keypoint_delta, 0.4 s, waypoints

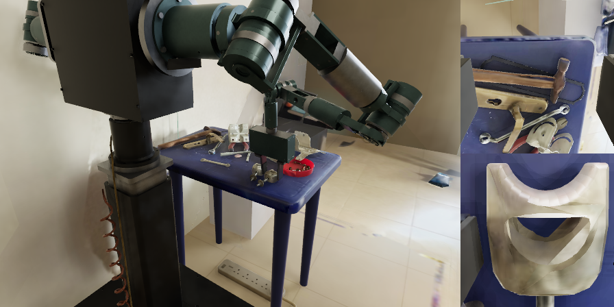R 142 458 913, 8 99 8, 73 0 -68, 57. L -322 128 1357, 15 96 25, 52 -29 80, 49. Camera 488, 0 39 92, 100 0 0

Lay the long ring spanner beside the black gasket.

R499491499504500498497500504 L500500500498501496502499504
